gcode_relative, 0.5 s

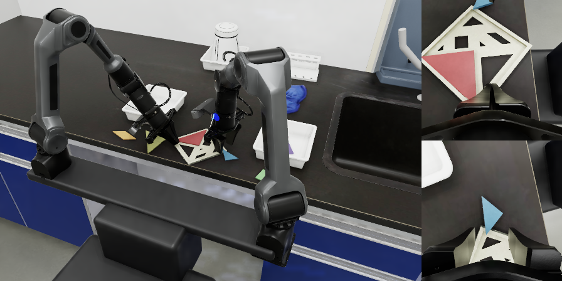R 284 -75 42, -1 1 -100, -95 32 1, 46. L 261 84 26, 4 -57 -82, -100 -1 -4, 0. Camera -515 -365 730, 72 30 -62, 39 -92 0

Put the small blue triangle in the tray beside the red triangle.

T1 G91 G1 X-8.3 Y-10.0 Z-6.1 A-0.2 B0.2 C2.8 S45.9
